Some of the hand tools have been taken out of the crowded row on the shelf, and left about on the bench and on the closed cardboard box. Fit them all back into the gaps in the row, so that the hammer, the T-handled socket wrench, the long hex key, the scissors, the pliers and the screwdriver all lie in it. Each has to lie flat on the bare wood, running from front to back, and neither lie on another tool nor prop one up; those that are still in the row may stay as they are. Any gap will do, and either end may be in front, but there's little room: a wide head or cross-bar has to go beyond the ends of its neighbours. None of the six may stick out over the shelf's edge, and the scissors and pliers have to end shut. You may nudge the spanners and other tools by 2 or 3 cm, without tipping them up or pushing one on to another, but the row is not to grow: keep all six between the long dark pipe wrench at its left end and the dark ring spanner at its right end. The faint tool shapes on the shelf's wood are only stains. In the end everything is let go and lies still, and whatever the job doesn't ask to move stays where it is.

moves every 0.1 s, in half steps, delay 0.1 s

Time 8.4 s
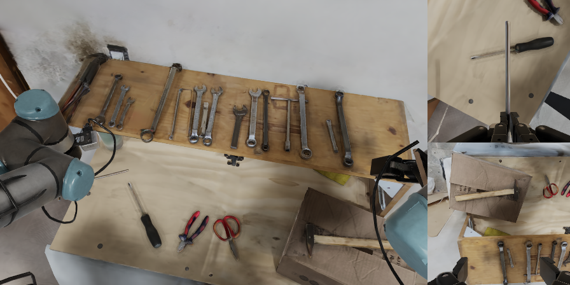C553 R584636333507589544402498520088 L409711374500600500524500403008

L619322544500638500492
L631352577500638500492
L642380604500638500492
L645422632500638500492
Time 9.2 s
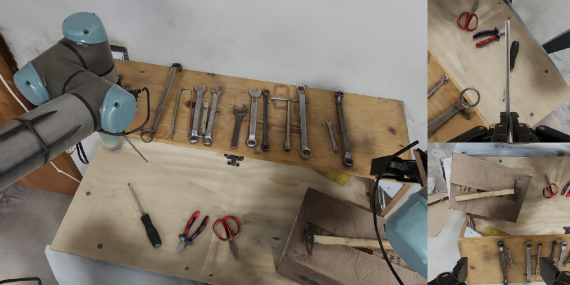C553 R584636333507589544402498520088 L442682399500600500416500445008

L639524676500624500492
L639526676500606500492
L639528676500592500492
L630528667500570500492
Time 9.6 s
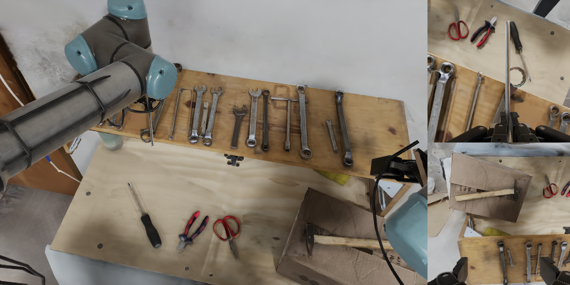C553 R584636333507589544402498520088 L457683418500600500401500487008

L623526656500552500492
L605524634500534500492
L591522615498520500492
L569518585498510500492
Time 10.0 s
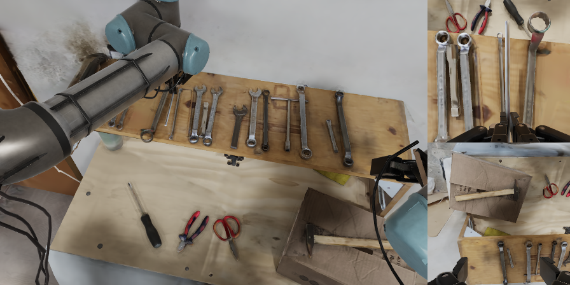C553 R584636333507589544402498520088 L473686439500600500401500512008

L551514563
L534510539
L520508522
L513506511
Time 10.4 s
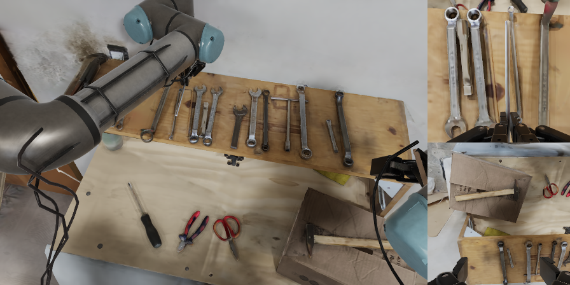C553 R584636333507589544402498520088 L478688446500600500401500514008

L507504505
L504504502
L504504500
L504504500
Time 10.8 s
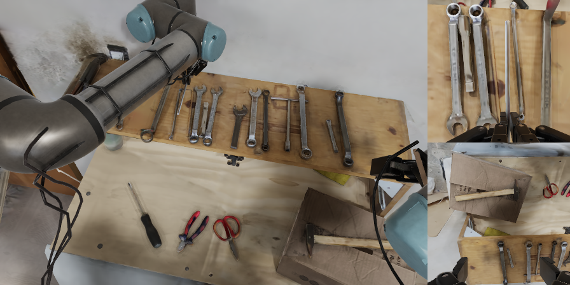C553 R584636333507589544402498520088 L479688447500600500401500514008

hold
hold
hold
hold
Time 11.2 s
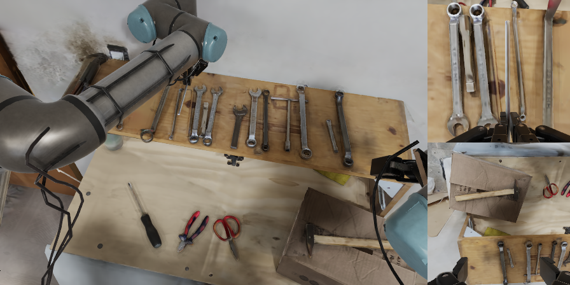C553 R584636333507589544402498520088 L479688447500600500401500514008

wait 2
L498504500
L498508502
L500522504
L500538504
L500552504
L500562504
L500564502
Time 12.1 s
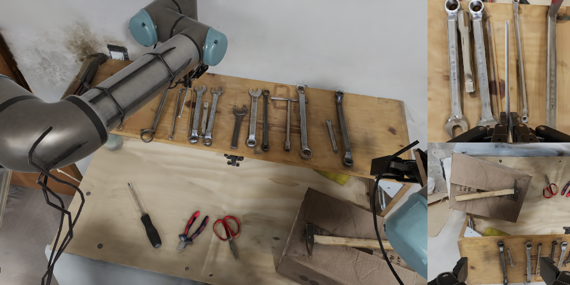C553 R584636333507589544402498520088 L480692447500600500401500514008

L498562502
L498550500
L498540500
L498526500
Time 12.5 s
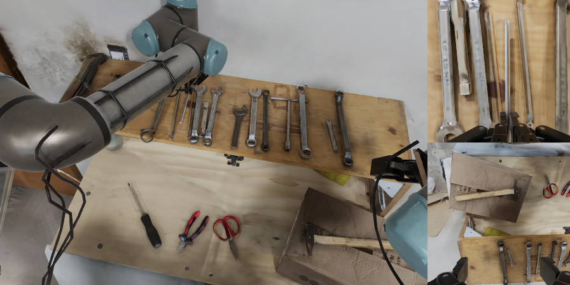C553 R584636333507589544402498520088 L480699447500600500401500514008

L498516500
L498510500500500500514
L498508500500500500510
L498506500500500500510
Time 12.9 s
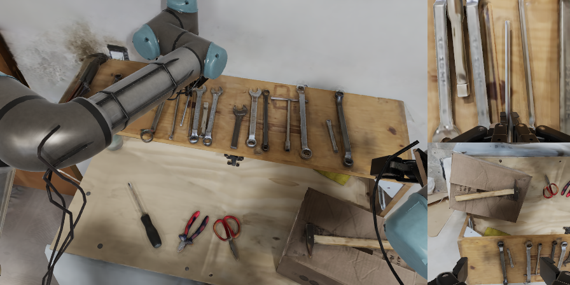C553 R584636333507589544402498520087 L480701447500600500401500514008

L498504500500500500510
hold
hold
hold
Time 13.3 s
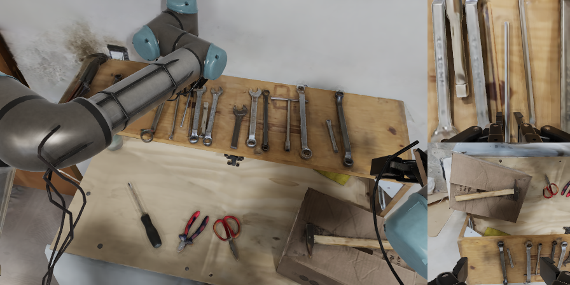C553 R584636333507589544402498520087 L480702447500600500401500514017

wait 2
L500490500
L500480500
L500452498
L502426498
L506404479502500500529
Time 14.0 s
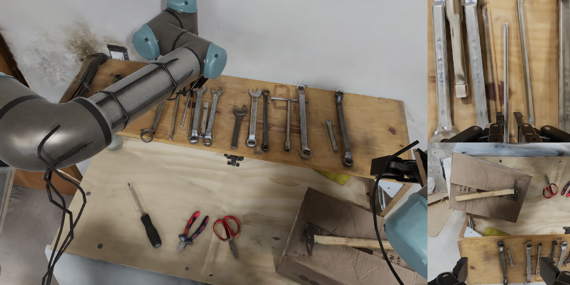C553 R584636333507589544402498520087 L479699447500600499401500514017

L510392461502500500529
L520408421502498500529
L527428389502498500529
L534456350500494500517
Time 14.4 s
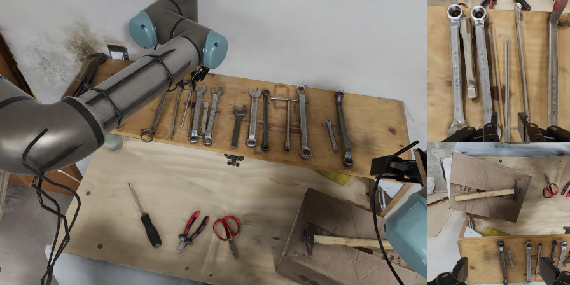C553 R584636333507589544402498520087 L481689443500600500401500514036

L540478323500490500500
L544490304500486500500
L545498294502482500500
L546506290502480500500
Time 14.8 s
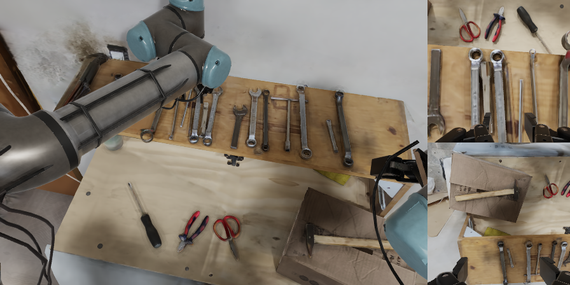C553 R584636333507589544402498520087 L485686423500600500401500510046

L548512288502478500500
L549530292502476500500
L551546296500476500500
L554576309500476500500
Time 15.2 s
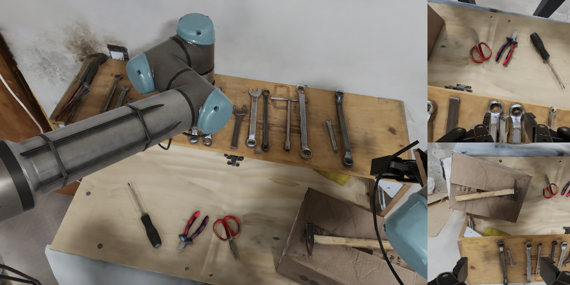C553 R584636333507589544402498520087 L491688398500600500400500501046

L556600323500476500500
L556630347500476498500
L557652369500476498500
L555672394502476498500
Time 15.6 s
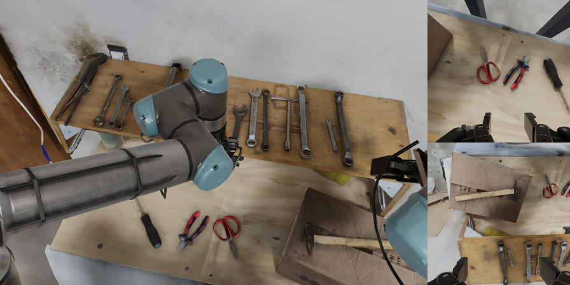C553 R584636333507589544402498520087 L499701375500600500401500490046

L555686412500478500500
L552694424500480500500
L551698432500482500500
L548688441500486500500
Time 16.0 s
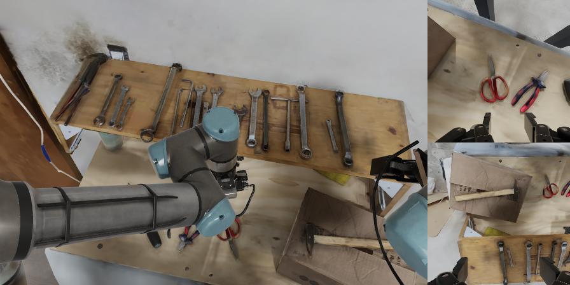C553 R584636333507589544402498520087 L505721365500600500402500482046

L545676447500490500500
L538650456500494500500
L532628462
L523596471
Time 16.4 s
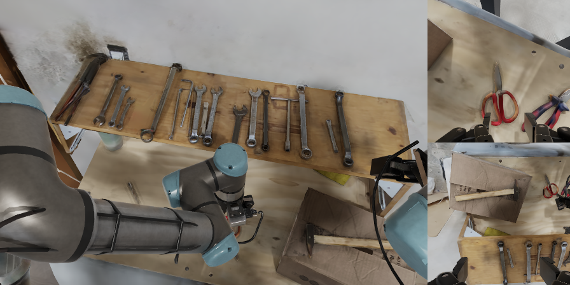C553 R584636333507589544402498520087 L511744358500600500403500477046

L518572478
L512546485
L507526489
L505514493
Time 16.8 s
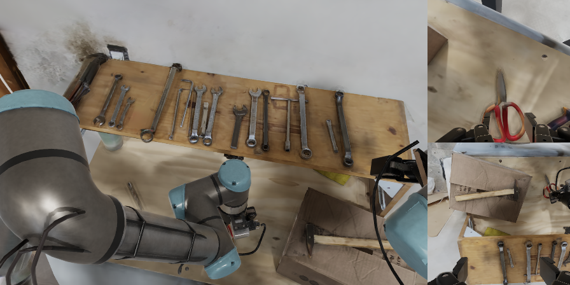C553 R584636333507589544402498520087 L512753356500600500403500477046

L504506496
L502502498
hold
hold
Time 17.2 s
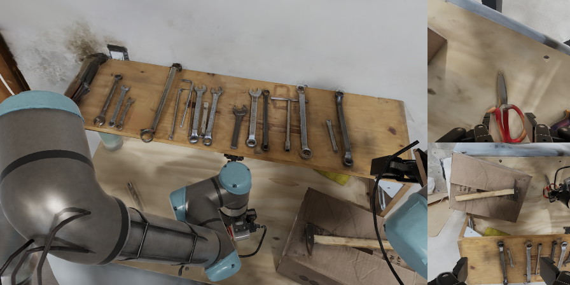C553 R584636333507589544402498520087 L513754355500600500403500477046

hold
L502504496
L503508494
L507518487
L508528479
L510544477
L509558475
L506568481
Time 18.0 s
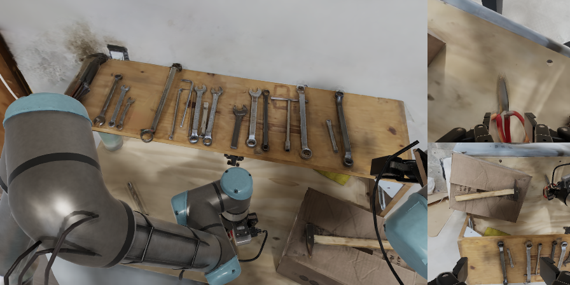C553 R584636333507589544402498520087 L514757353500600500403500477046

L505574487
L501570492
L502564496
L500550498
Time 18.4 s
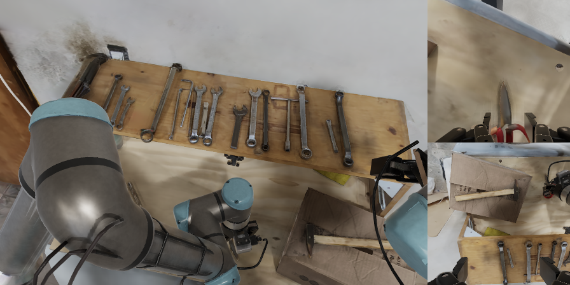C553 R584636333507589544402498520087 L515765351500600500403500477046

L500536500
L500522500
L500512502
L502506502500500500460
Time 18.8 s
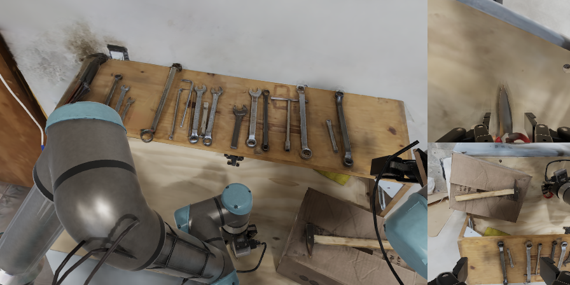C553 R584636333507589544402498520087 L514770351500600500403500477046

L502504502500500500460
L502502502502500500460
hold
L502500502502500500465
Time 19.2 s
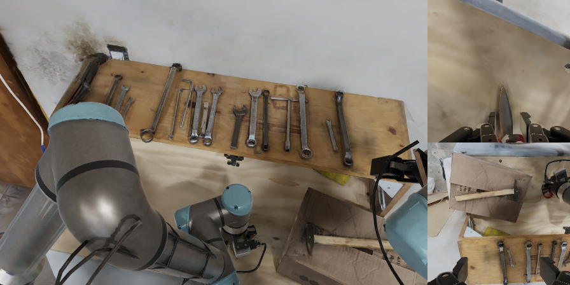C553 R584636333507589544402498520087 L514771351500600500403500477020

L500500500500500500480
L500500500500498500483
L500500500500500500483
L500490500500500500483
L500478500
L496450500
L494422501
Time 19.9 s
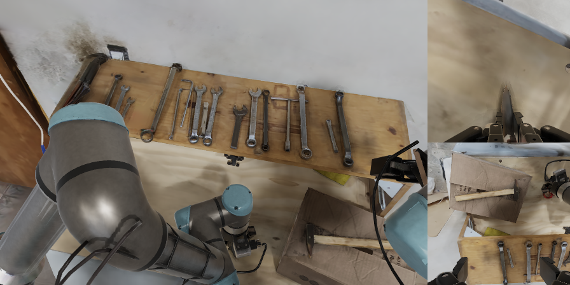C553 R584636333507589544402498520087 L515770351500600501403500477017

L481384506
L467352512
L452326519
L440308524500504500490
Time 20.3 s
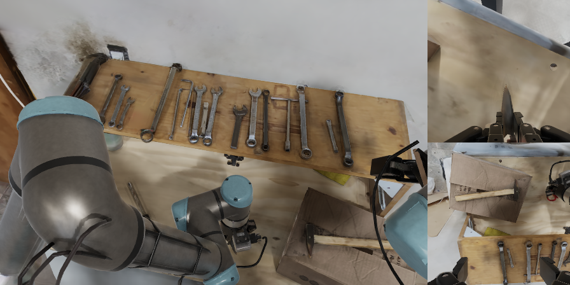C553 R584636333507589544402498520087 L513758352500600501403500477017

L432296527500506500490
L429290530500510500490
L425288530500514500490
L427286530500516500490
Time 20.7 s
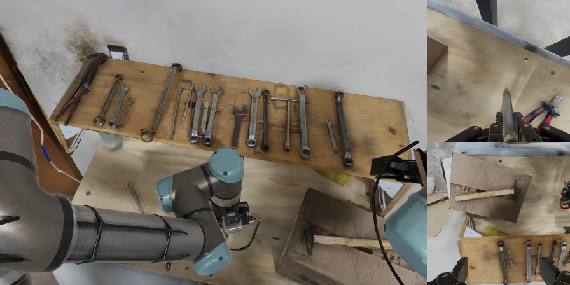C553 R584636333507589544402498520087 L506734355500600501402500479017

L425286534500518500490
L423286536500518500490
L419292549500518500490
L414296559500520500490
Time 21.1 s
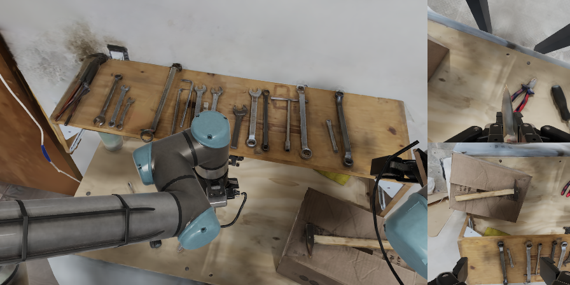C553 R584636333507589544402498520087 L497709359500600501401500486017

L404312580500520500490
L398324599500520500490
L393354626500520500490
L389380646500520500490
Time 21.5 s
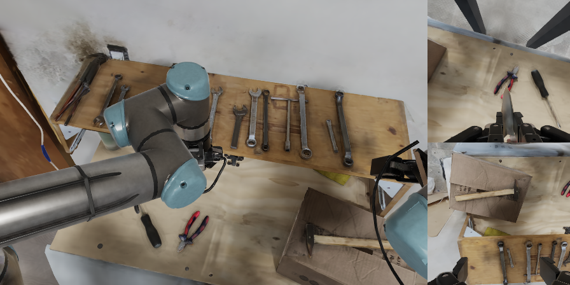C553 R584636333507589544402498520087 L487686368500600501400500494017

L387416667500520500490
L388448681498520500490
L391484690498520500490
L396508696498520500490
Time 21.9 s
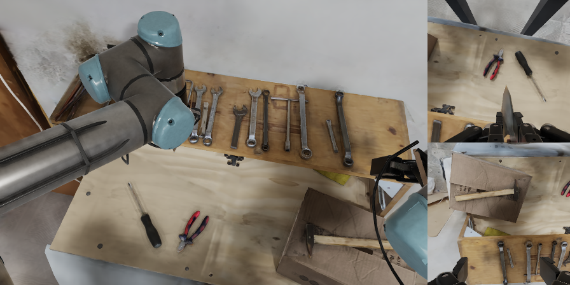C553 R584636333507589544402498520087 L474674388500600501400500502017

L400530698500518500490
L404546699500518500490
L406554699500516498490
L408560699500514498490
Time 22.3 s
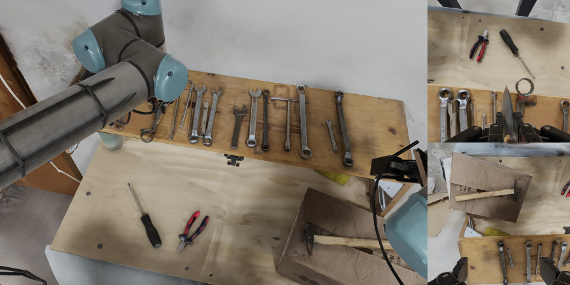C553 R584636333507589544402498520087 L462677411500600500401500510017

L413558688500510498490
L418556676500506500490
L429548650
L439542629
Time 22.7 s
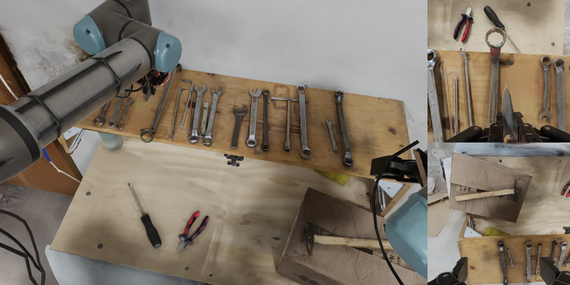C553 R584636333507589544402498520087 L452684434500600500401500515017

L454532597
L465524572
L477516545
L485510526
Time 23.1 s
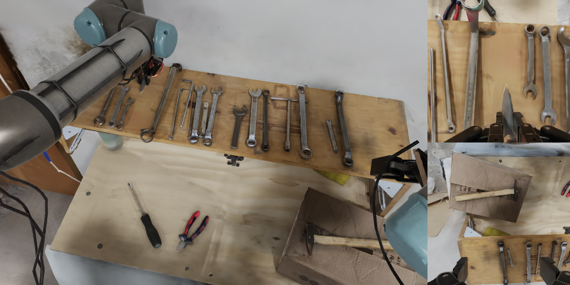C553 R584636333507589544402498520087 L446688447500600500401500515017

L491504513
L495502507
L496500502
hold
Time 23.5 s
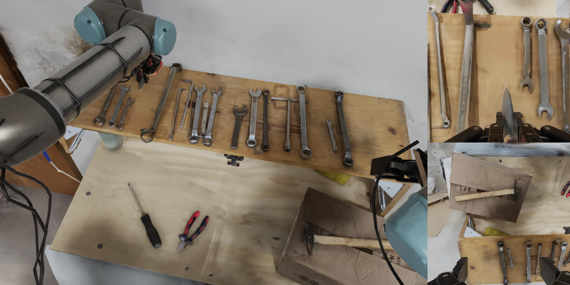C553 R584636333507589544402498520087 L445689450500600500401500515017

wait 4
L500504500
L500510502
L502522502
L502536504
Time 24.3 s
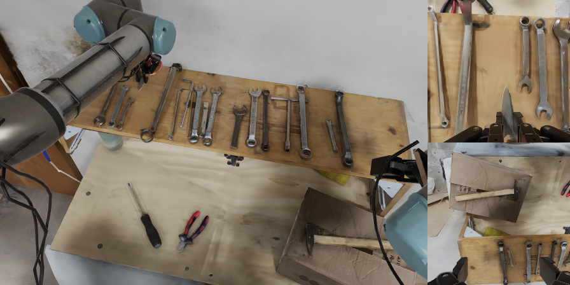C553 R584636333507589544402498520087 L445689450500600500401500515017

L502550504
L502560504500502500490
L502560504
L500558502
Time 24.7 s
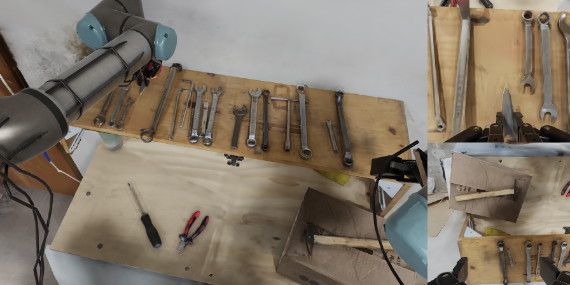C553 R584636333507589544402498520087 L445694450500600500401500515017

L500548500
L500538500
L500526500
L500516500
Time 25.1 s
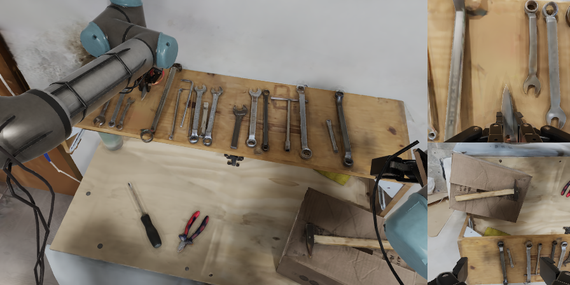C553 R584636333507589544402498520087 L445700450500600500401500516017

L500510500500500500514
L500506500500500500510
L500504500500500500510
L500502500500500500510
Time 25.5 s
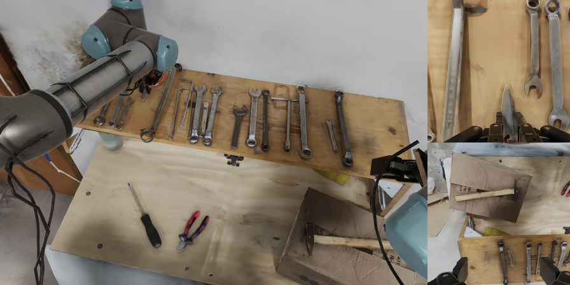C553 R584636333507589544402498520087 L445701450500600500401500516018

L500502500500500500507
hold
hold
hold
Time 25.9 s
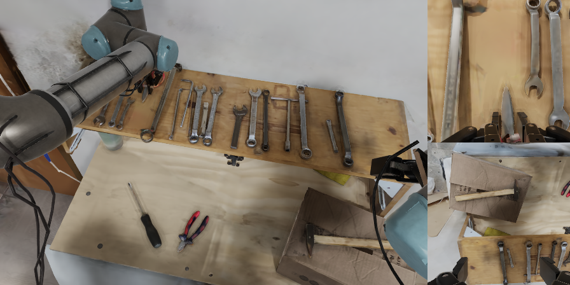C553 R584636333507589544402498520087 L445702451500600500401500516027

hold
L500488500
L500480500
L500452498
L500426498
L500404480500500498529
L498392460500502498529
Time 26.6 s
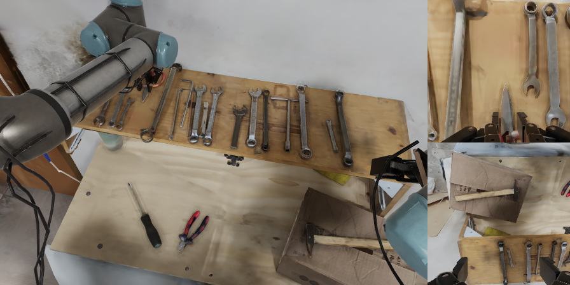C553 R584636333507589544402498520087 L445698450500600500401500516027

L496408422500512498529
L494428386500522500529
L492456348500548500517
L491478318500572500500
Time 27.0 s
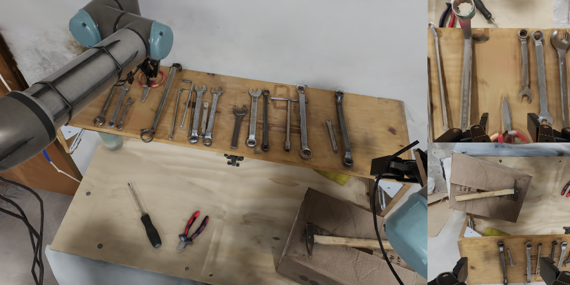C553 R584636333507589544402498520087 L444687442500600500402500520055

L490492306502598500500
L489500298502620500500
L489512298502634500500
L489520298500642500500
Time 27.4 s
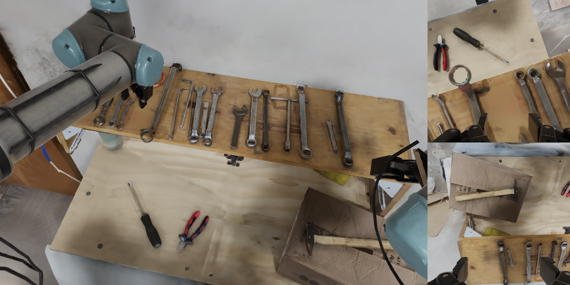C553 R584636333507589544402498520087 L443685420500600500416500554056

L489538304500646500500
L492552308500646500500
L495576318500648498500
L498594327500648498500
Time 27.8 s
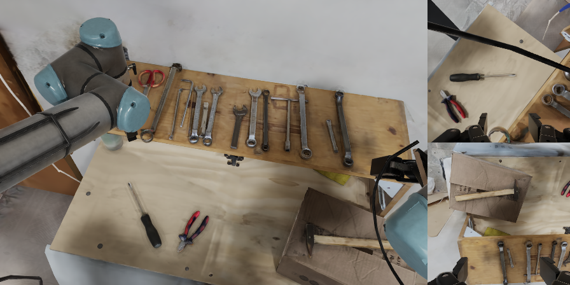C553 R584636333507589544402498520087 L442690396500600500462500592056

L502618347500648498500
L506638363500648498500
L510658386500648500500
L512672404502648500500
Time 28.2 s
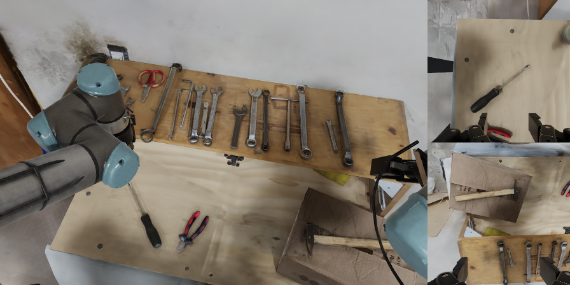C553 R584636333507589544402498520087 L442703377500600499523501597056

L517686428502634500500
L518696446500622500500
L518690464500594500500
L518680476500570500500
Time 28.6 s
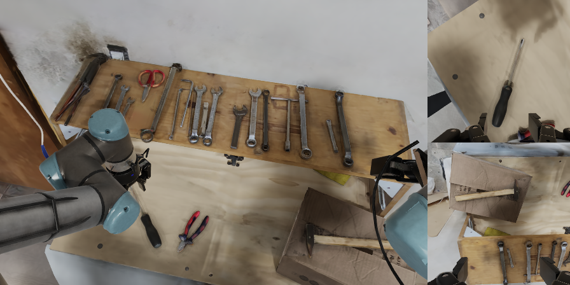C553 R584636333507589544402498520087 L445728367500600500576500565056

L514656484500544500500
L513634489500526500500
L511600493500514500500
L508574495500508500500
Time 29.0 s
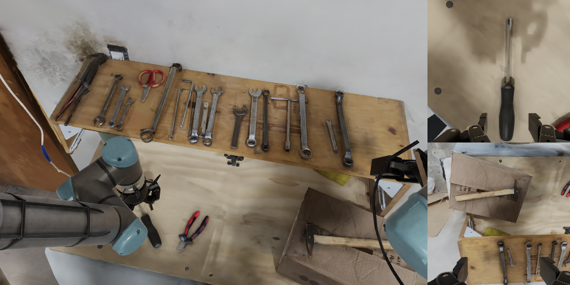C553 R584636333507589544402498520087 L446747365500600500586500551056

L506546497
L504528498
L504514500
L502506500
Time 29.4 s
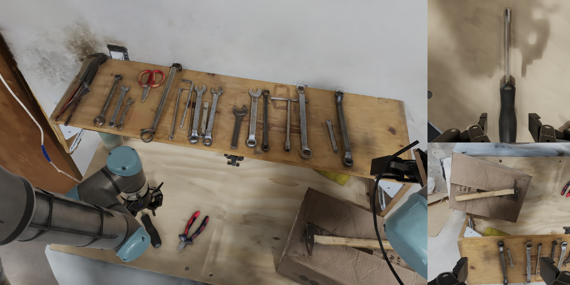C553 R584636333507589544402498520087 L447752365500600500587500549056

hold
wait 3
L502504500
L502508500
L502520502
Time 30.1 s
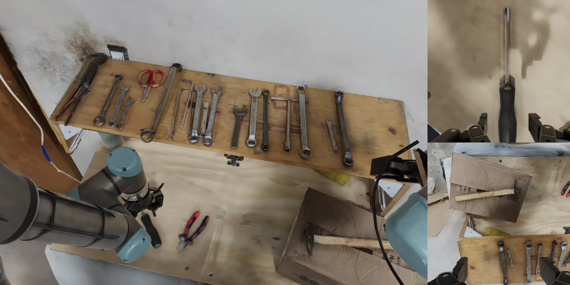C553 R584636333507589544402498520087 L447753365500600500587500549056

L502532502
L502546502
L502558504
L502566502
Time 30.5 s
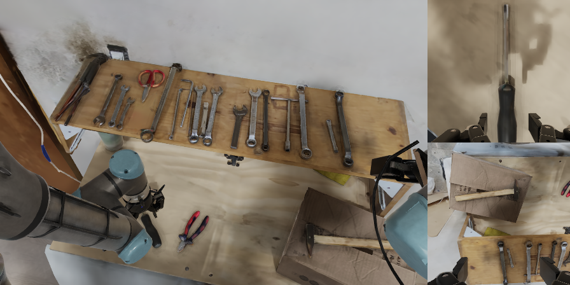C553 R584636333507589544402498520087 L448757365500600500587500549056

L500568502
L500562502
L500556502
L500542502
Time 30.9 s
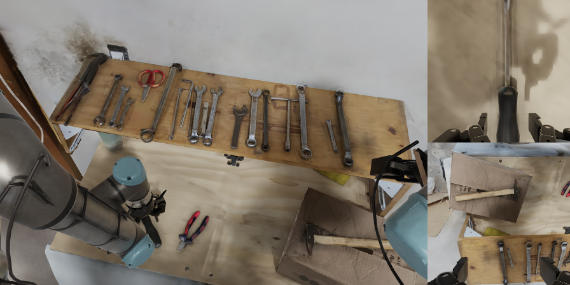C553 R584636333507589544402498520087 L447765365500600500587500549056

L500532502
L500520502
L500510502
L500506502500500498460
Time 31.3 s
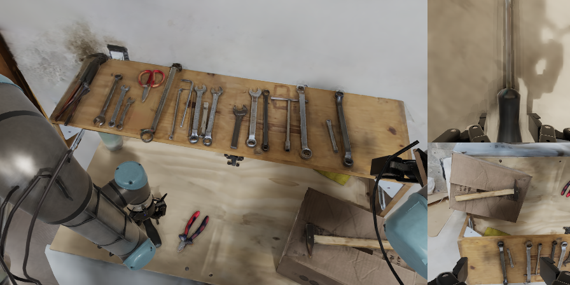C553 R584636333507589544402498520087 L447769365500600500587500549056

L500502502500500498460
L500502502500498500460
hold
L502500500500498500460
